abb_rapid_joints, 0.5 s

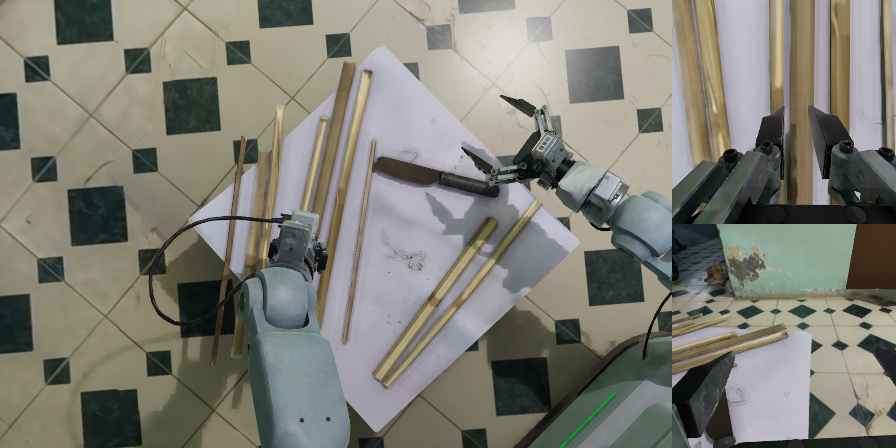R joints -78 73 28 115 15 -23 0, 539 -219 140, 95 13 -28, 14 -99 1, 101. L joints -39 -70 116 -67 -98 25 25, 611 104 48, 16 -29 -94, -84 -54 3, 18. Camera 555 93 1407, 3 -3 -100, -71 -70 0
T_ROB_R: MoveAbsJ [-77.7,72.9,28.0,115.1,15.4,-23.1,0.2], vmax, fine, tool0;
T_ROB_R: g_MoveTo 101.4;
T_ROB_L: MoveAbsJ [-39.1,-69.8,115.7,-67.4,-97.7,24.7,25.1], vmax, fine, tool0;
T_ROB_L: g_MoveTo 18.0;

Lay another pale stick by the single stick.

T_ROB_L: MoveAbsJ [-37.6,-70.4,116.4,-65.8,-98.2,23.6,23.6], vmax, fine, tool0;
T_ROB_L: g_MoveTo 17.7;
